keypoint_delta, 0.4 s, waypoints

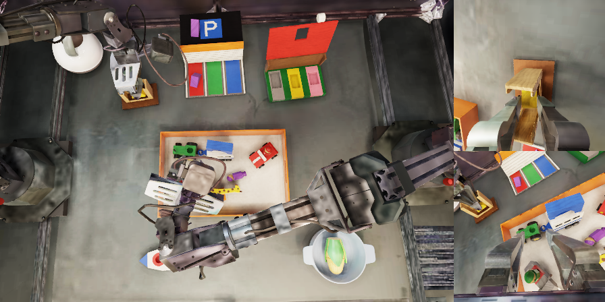R -88 626 116, 4 56 83, 92 30 -25, 33. L -241 686 315, 6 97 -24, -15 25 96, 19. Camera 725, -2 98 22, 100 2 0

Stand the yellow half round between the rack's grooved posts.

R500500500496499502504501499 L499506502500497485497502508
